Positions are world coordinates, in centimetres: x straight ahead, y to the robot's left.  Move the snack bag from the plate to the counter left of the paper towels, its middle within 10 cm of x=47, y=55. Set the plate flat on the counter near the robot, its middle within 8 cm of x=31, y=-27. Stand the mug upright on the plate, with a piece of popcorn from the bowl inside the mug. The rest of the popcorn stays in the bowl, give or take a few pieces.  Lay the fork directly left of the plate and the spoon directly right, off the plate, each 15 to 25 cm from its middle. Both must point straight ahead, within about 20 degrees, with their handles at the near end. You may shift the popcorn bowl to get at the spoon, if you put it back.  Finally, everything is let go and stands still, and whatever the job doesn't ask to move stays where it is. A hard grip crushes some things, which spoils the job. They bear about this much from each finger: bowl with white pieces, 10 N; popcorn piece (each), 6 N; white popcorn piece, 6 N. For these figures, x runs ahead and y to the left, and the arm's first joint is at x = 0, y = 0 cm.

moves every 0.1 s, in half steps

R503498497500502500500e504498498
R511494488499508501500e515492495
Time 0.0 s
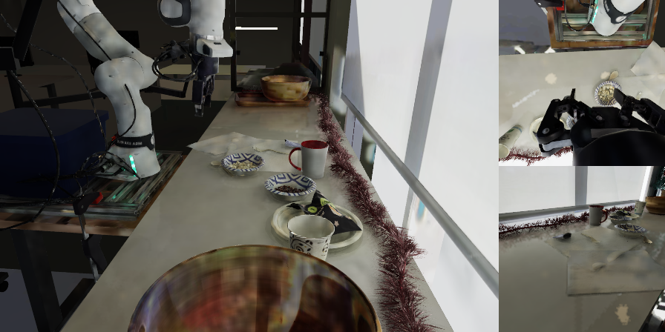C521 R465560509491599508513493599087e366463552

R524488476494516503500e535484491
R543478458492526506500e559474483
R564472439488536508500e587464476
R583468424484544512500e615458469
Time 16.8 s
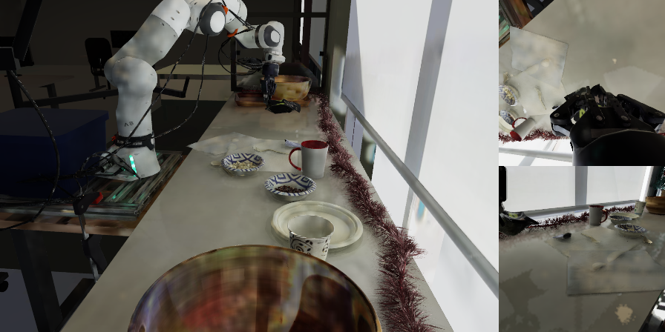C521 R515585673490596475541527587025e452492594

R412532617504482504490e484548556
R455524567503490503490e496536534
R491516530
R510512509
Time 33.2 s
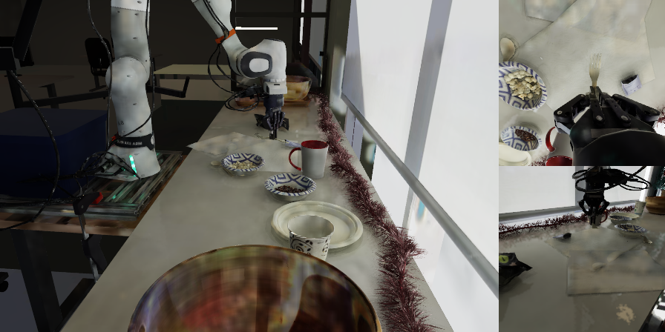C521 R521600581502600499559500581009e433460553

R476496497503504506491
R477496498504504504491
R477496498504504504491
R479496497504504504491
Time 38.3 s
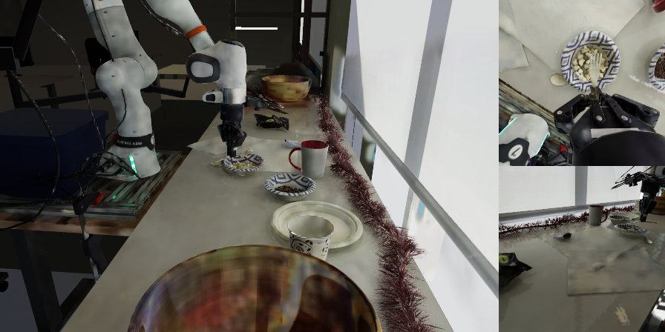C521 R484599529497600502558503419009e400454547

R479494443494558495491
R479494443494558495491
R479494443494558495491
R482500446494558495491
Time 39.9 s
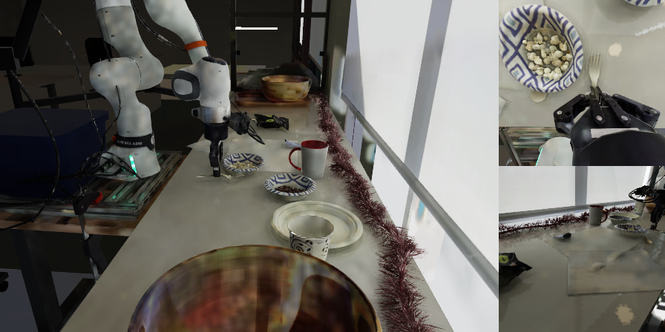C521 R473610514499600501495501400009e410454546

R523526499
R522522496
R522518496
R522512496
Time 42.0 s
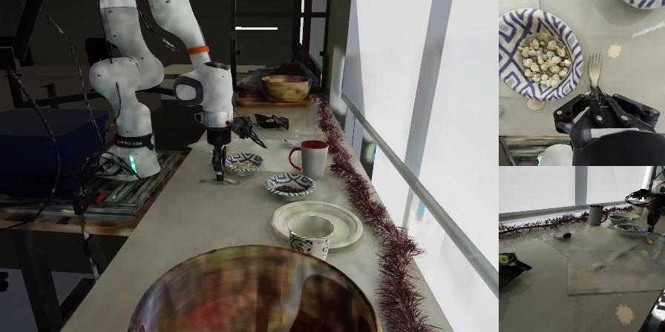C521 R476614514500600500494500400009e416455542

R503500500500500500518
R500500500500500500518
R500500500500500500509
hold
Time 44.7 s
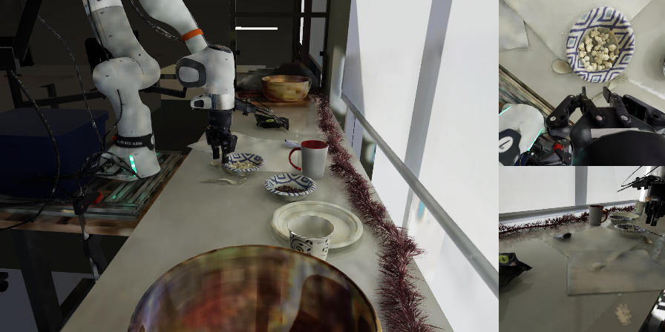C521 R475603527497600504570505429045e398454550

R480492552513442501500
R480492552513440501500
R478492551514440499500
R478492551516440501500
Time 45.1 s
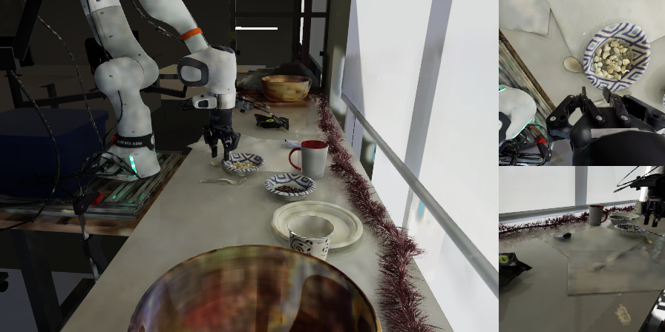C521 R474603532494600506587508452045e397454549

R477494549514440502500
R478494551514440502500
R478494551513440501500
R480494549513440501500
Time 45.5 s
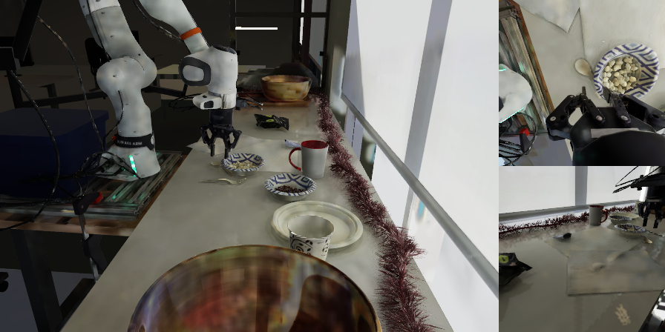C521 R473603538492599507597510479045e396454548

R480494549513440501500
R478496548513440501500
R479496546513440501500
R478498545513440498500
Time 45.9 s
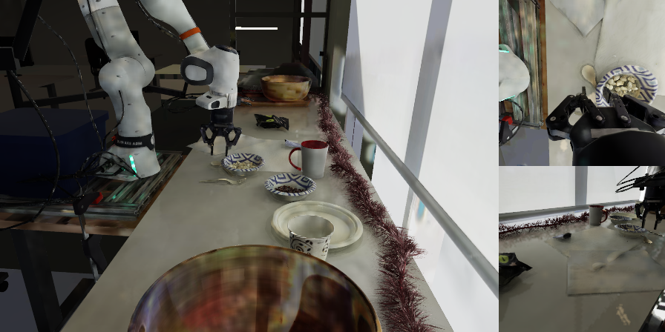C521 R473603543490599507599510507045e396454547

R476498544513442498500
R477498534511456499500
R479498532510460498500
R481498529510464498500
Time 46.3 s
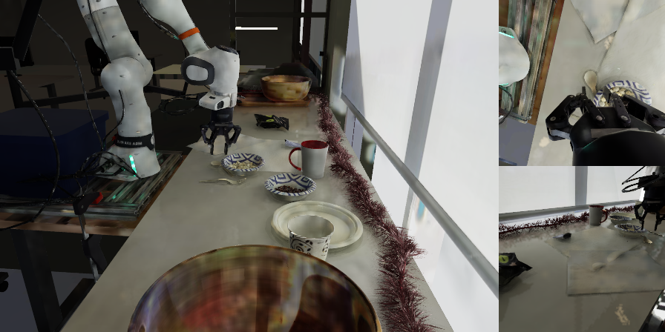C521 R472604547489599507595509529045e396454546

R480498531510462498500
R481498526508470500500
R481498526508470500500
R481498526508468500500
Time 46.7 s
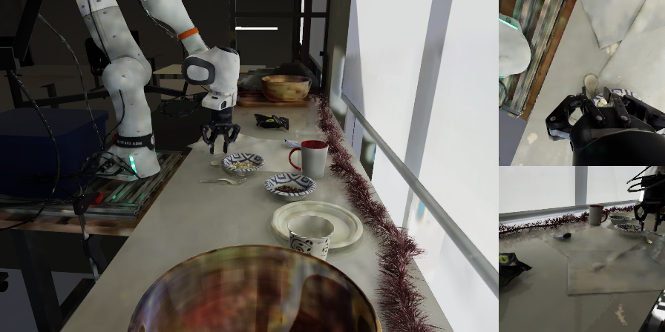C521 R471604550488599507591508542045e396454546

R481500523508468500500
R482500519508476500500
R482498514506484500500
R485498511506490500500
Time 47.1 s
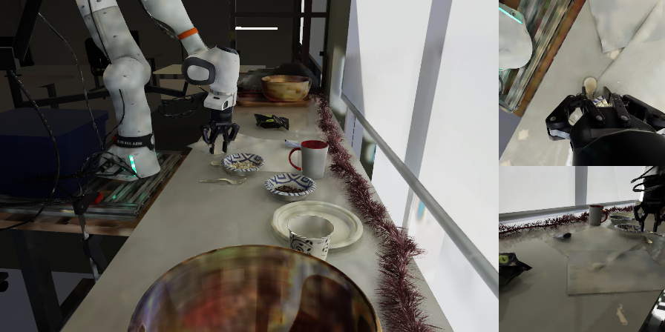C521 R471604551488599507586507550045e396454545

R485498508506492500500
R485498508506494500500
R485498508506494500500
R486498509506494500500
R486498509506494500500
R486498509506494500500
R486498509506494500500
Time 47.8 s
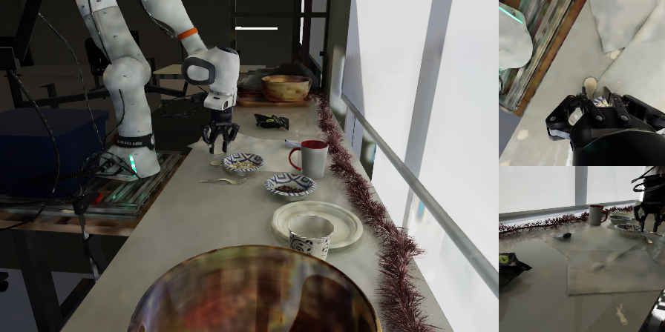C521 R471604551488599507586507550045e396454545

R486498509506494500500
R488496508506496500500
R490496508
R495494506
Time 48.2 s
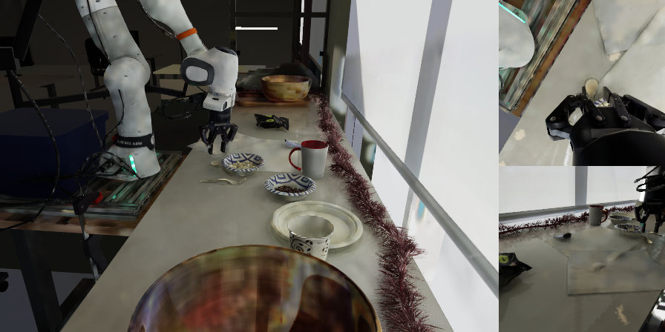C521 R469604551488599508585506552045e396454545

R496494507
R497494506
R497496506
R497496506
R497496506
R497496506
R497496506
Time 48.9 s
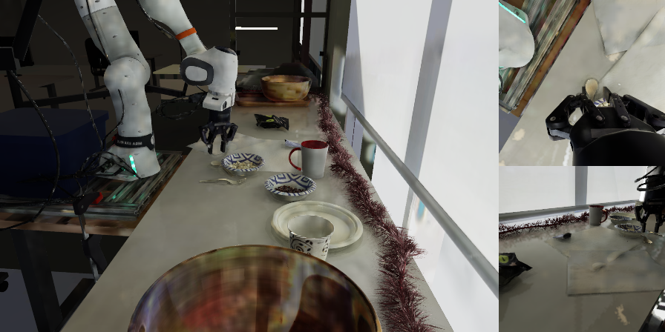C521 R469604552488599508585506553045e395454545

R497496506
R497496506
R497498503
hold
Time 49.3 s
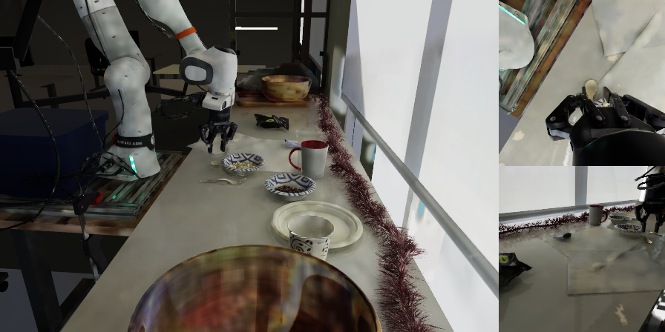C521 R469604552488599509585505552045e394454544

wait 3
R499512499
R497524497501500501500
R497536497
R500544497
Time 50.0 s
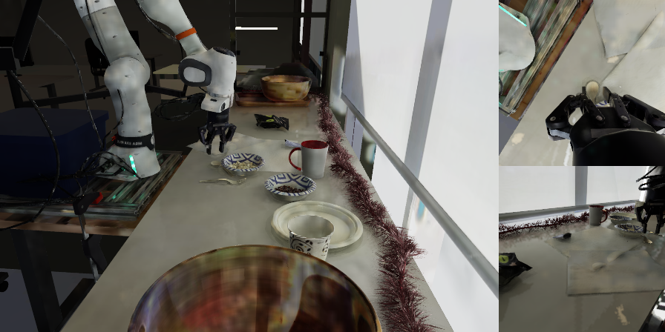C521 R468605552488599511585505552045e395454544

R504546496
R504542496
R507538495
R510536495
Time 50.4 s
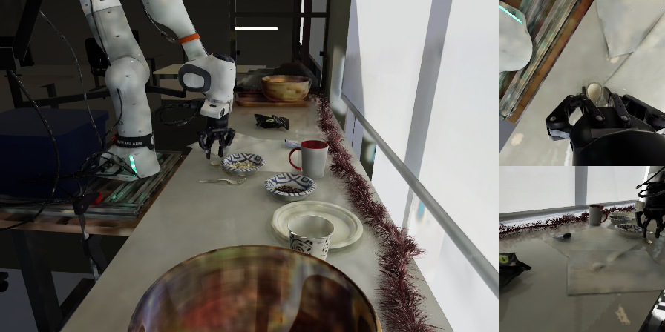C521 R467610552487599511585505552045e401454544

R510534495
R510534495
R510528495
R510522495
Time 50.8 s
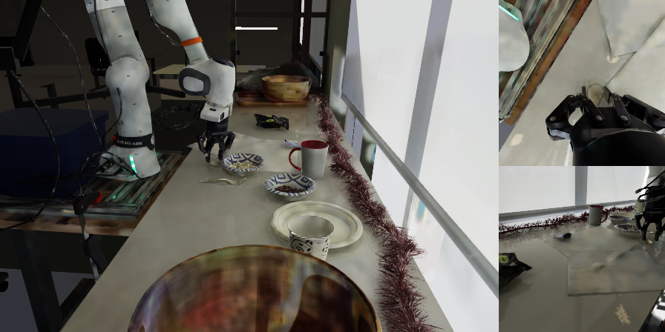C521 R467613552487599511585505552045e406454545

R513516495
R513512495
R511510497
R511506497
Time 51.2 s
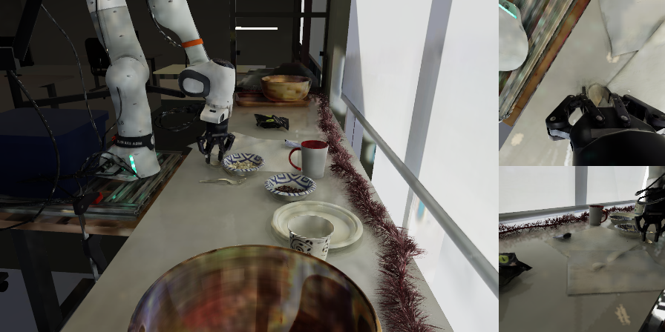C521 R467614552487599511585505552045e407454545

R513506498
R513506498
R513506498
R513506498
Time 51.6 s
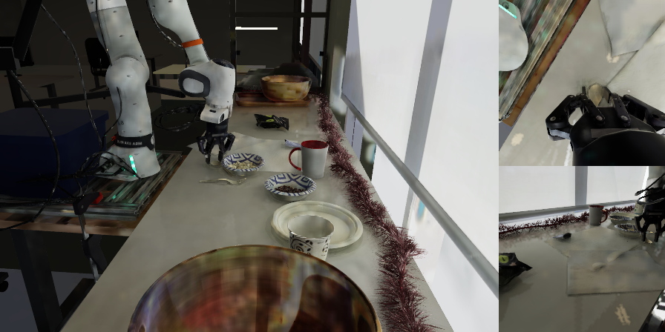C521 R467614552487599511585505552045e408454545

R513506498
R510506498
R507504498
R504502498
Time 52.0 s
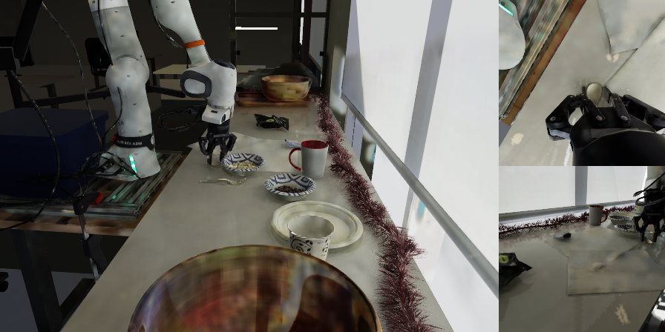C521 R468614552488599510585505552045e410454545

hold
hold
hold
hold
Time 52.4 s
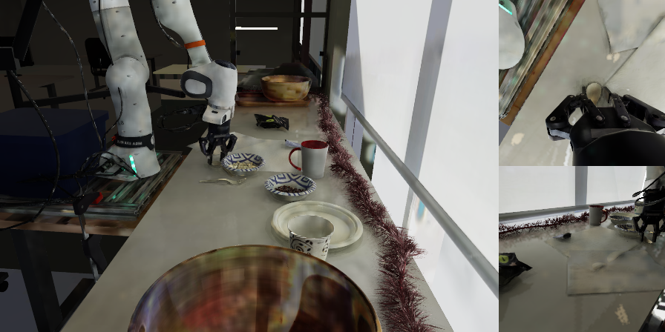C521 R469614552487599510585506552045e410454545

hold
hold
R497498500501500501460
R497498500501500501460
R497498500501500501460
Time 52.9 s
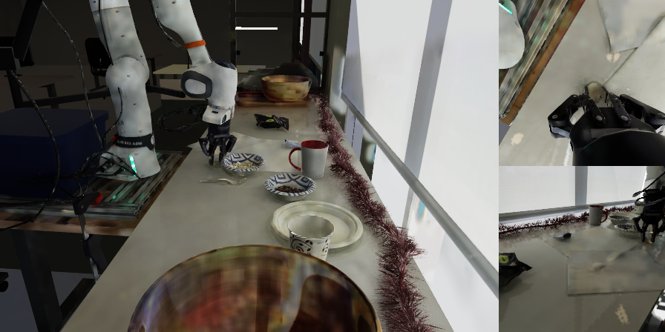C521 R469614552487599510585505552034e410454545

R497498500501500501465
R497498503501500501465
R497498503501500501465
R497498503
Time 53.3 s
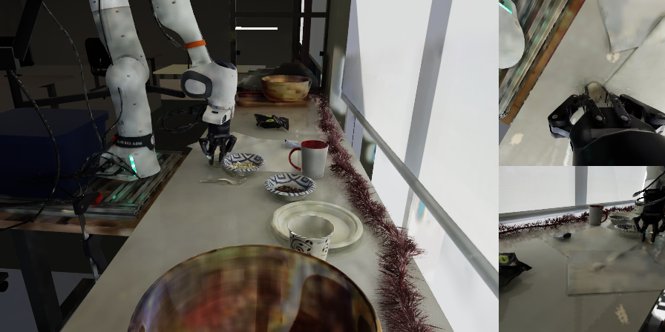C521 R469614552487599510585505553034e410454545

R497498503
R497498503
R497498503
R490490499502508507490
R483482495502516513490
R477476490498530520490
